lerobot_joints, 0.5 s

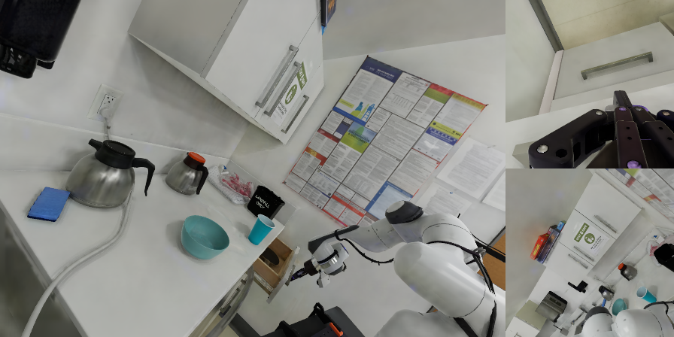R joints -66 63 19 -104 9 174 -76, 450 -436 -138, 32 6 -95, -14 99 1, 0. Camera 54 670 431, 71 -69 -15, -53 -66 53
{"j1.pos": -65.9, "j2.pos": 63.3, "j3.pos": 18.7, "j4.pos": -104.1, "j5.pos": 9.3, "j6.pos": 173.5, "j7.pos": -76.5, "grip.pos": 0}

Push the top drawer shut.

{"j1.pos": -54.7, "j2.pos": 66.2, "j3.pos": 16.7, "j4.pos": -95.9, "j5.pos": 10.9, "j6.pos": 172.4, "j7.pos": -68.6, "grip.pos": 0}
